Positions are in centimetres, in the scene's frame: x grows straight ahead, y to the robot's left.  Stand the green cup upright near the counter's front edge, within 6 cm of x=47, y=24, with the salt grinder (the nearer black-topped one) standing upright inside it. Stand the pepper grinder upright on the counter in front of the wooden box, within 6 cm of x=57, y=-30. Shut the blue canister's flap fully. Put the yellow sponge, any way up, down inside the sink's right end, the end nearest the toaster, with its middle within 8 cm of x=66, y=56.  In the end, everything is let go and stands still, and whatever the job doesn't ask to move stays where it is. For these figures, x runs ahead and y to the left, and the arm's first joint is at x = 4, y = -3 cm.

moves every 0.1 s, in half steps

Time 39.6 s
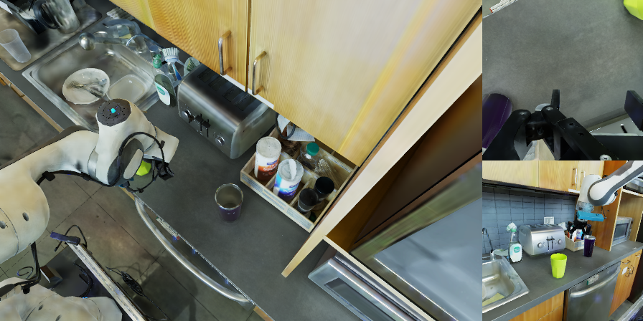C562 R446719359511598515459491591068e393614248

R570480465505492485500
R574478466505492485500
R587476465506490483500
R570482467505492485500
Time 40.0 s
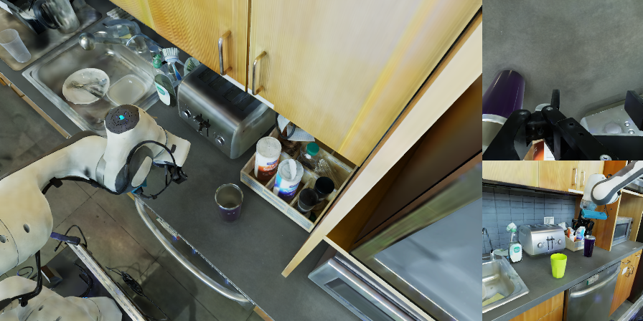C562 R457716355516597517456491589068e393614245

R572482468505492485500
R576484467505492485500
R585484464506490483500
R570488469505492485500
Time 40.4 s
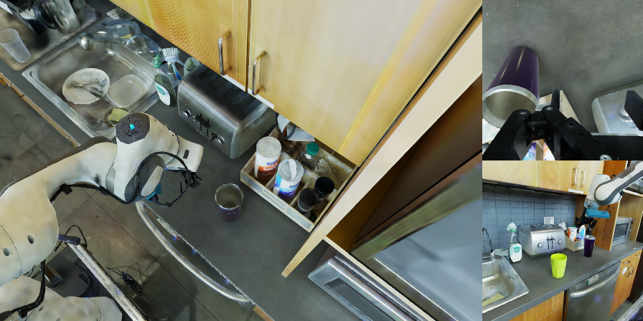C562 R468713351521596520453492588068e393614244

R572490468505492485500
R574492468505490485500
R585494464506490483500
R570498469503492484500
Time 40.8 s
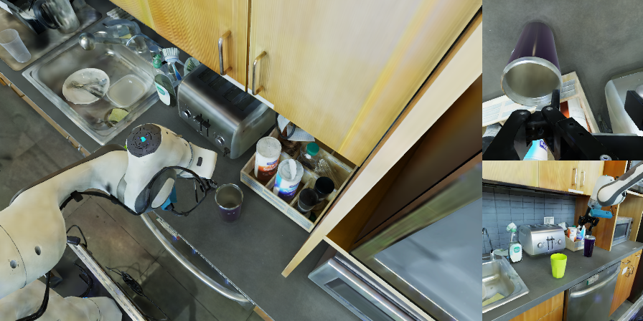C562 R479711347527593523451492587068e394615244

R571500470503492484500
R577504473503490484500
R590504471504490482500
R575508474503492486500
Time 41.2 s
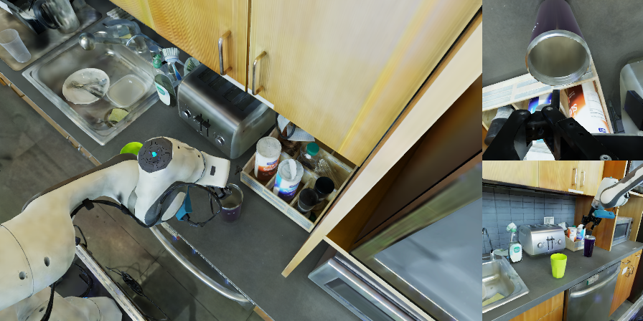C562 R490710343532591527448493585068e395615244

R579508475501492486500
R582506476501490484500
R595504474504490482500
R580502479501492484500
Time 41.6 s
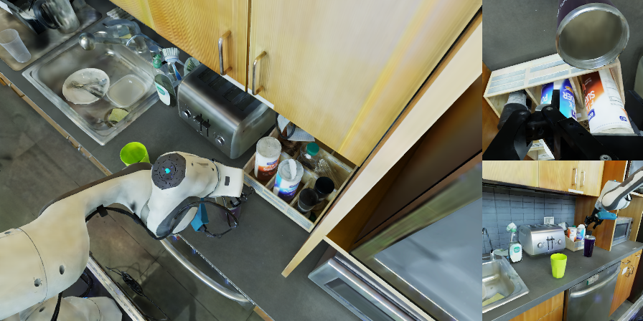C562 R501711338537588530445495583068e398615245

R584502480501492486500
R587502483503492486500
R598502481503492484500
R580504488502494488500
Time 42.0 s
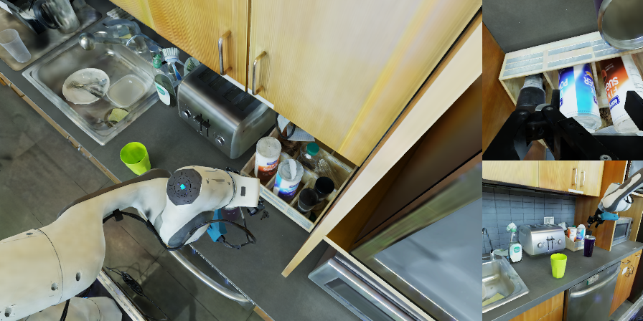C562 R512710334541585532443497582068e401615247

R581506492502494488500
R584506497502492490500
R597506495502492488500
R582506496502494490500
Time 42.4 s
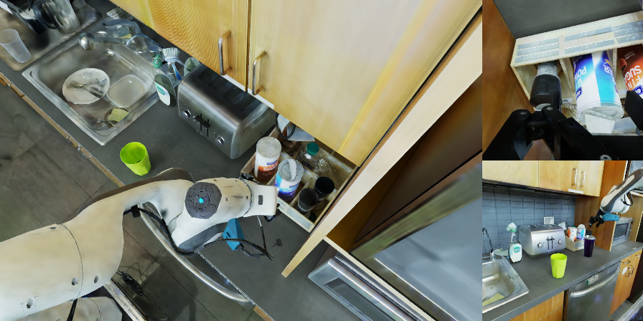C562 R523711331544583535441497581068e406615252

R584508499500496492500
R583510503499498494500
R583508505497498493500
R579508504497498493500
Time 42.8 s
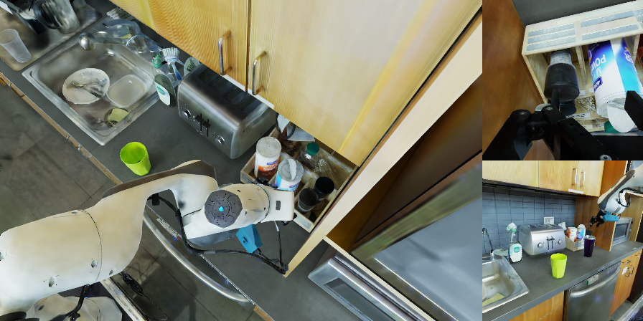C562 R533712330545581537440497580068e411616259

R562508505495498495500
R552508504495498497500
R544508505
R538506502
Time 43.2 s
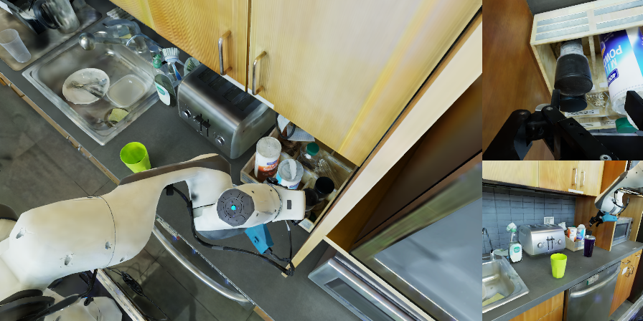C562 R539712330546581536440499580068e414618265

R536506501
R533506499
R533506497
R531506496
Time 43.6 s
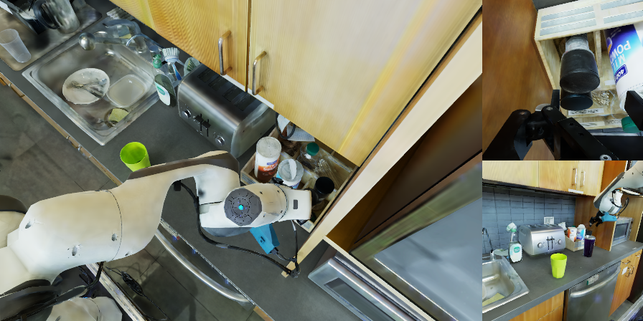C562 R543713330546581536440499580068e415619268

R529506498
R522504500
R516504501
R512504502
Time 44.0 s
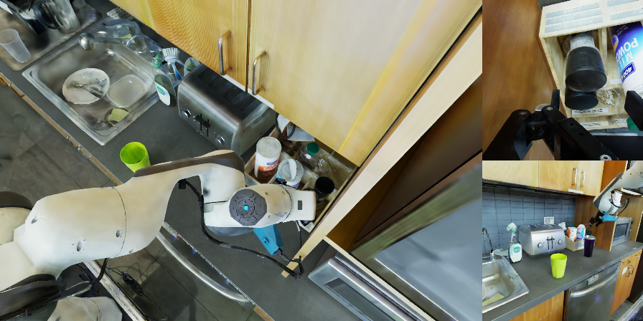C562 R545713330546581535440499580068e416619270

R510504502
R508502502
R508502502
R508502502
